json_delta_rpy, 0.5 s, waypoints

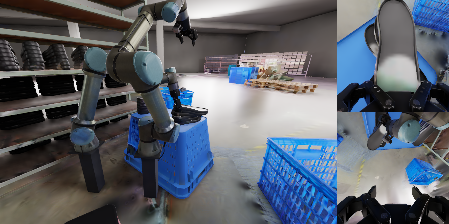R 254 -461 1052, 65 -23 -72, 52 83 20, 88. L 254 -408 582, 2 -23 -97, -97 -26 4, 87. Camera -783 -431 920, 94 10 -32, 10 -99 -1

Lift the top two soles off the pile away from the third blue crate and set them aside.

{"right": {"position": {"x": -0.1, "y": 0.1, "z": 0.2}, "rotation": {"roll": 0.1, "pitch": 0.0, "yaw": 0.0}}, "left": {"position": {"x": 5.9, "y": -18.4, "z": 4.1}, "rotation": {"roll": 0.0, "pitch": 0.0, "yaw": 0.4}, "grip": 0.56}}
